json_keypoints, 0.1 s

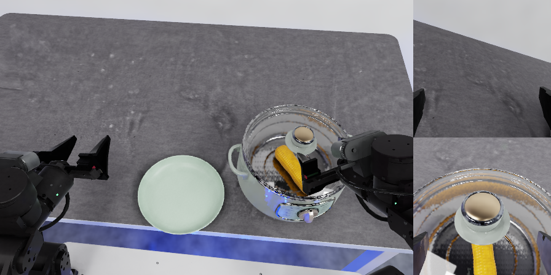R 235 -188 213, 77 38 -51, 45 -89 0, 88. L 218 253 209, 95 -29 -13, -21 -88 41, 88. Camera -132 1 767, 56 4 -83, 8 -100 1
{"right": {"points": [143.0, -234.4, 274.6, 211.3, -140.0, 213.5, 259.5, -236.4, 213.5]}, "left": {"points": [104.5, 287.7, 223.8, 206.9, 205.4, 231.0, 230.0, 300.7, 186.4]}}

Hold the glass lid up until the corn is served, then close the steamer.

{"right": {"points": [164.9, -223.9, 259.8, 233.3, -129.3, 199.2, 281.4, -225.7, 198.8]}}
